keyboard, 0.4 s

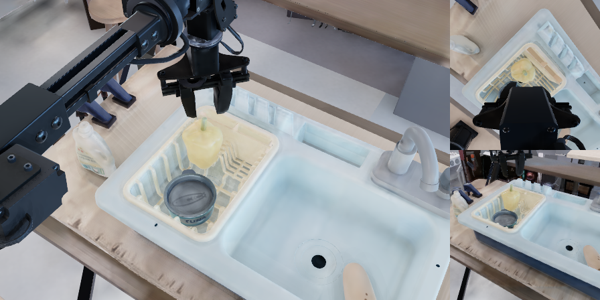R -23 404 394, 1 100 1, 97 -1 23, 25. Camera 575, 0 78 62, 100 0 0

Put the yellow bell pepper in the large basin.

> a2 f12 w5 e1
